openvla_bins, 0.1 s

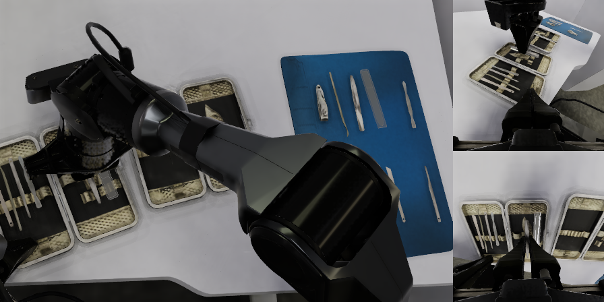R -169 18 840, -23 33 92, 89 -31 33, 6. L -236 115 810, 45 -26 86, 73 66 -18, 0. Camera 851, 22 -33 -92

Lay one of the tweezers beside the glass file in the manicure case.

128 128 128 128 128 128 0 128 128 128 128 128 128 0
